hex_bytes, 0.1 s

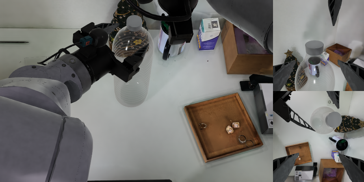R 82 495 409, -2 98 17, -12 -18 98, 74. L 7 559 421, 61 27 75, 78 0 -63, 79. Camera 847, 3 88 47, 100 -4 0

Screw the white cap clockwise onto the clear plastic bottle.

7997B77DE7C98107B40898417A97327F57C67F606D
